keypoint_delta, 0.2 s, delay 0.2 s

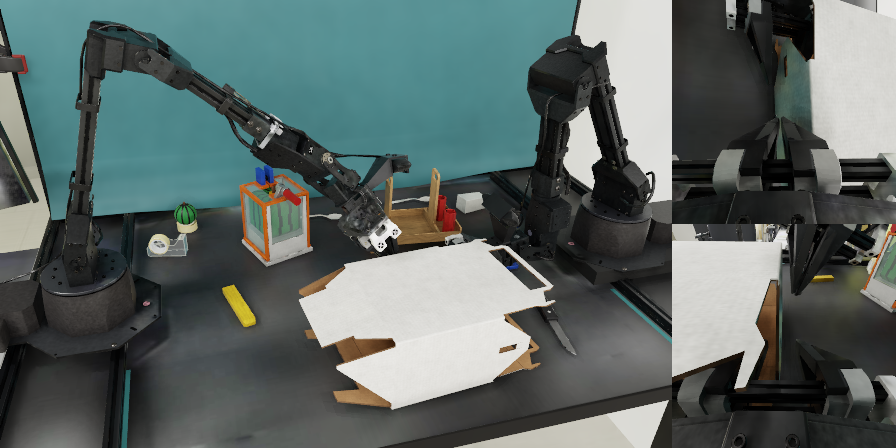R 170 579 822, -93 17 -32, -33 -1 95, 32. L 100 537 819, 62 78 -11, 28 -35 -89, 0. Camera 627, 0 49 87, 100 0 0

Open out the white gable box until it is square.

R490495496489493528509493468 L500500500500500500500500500
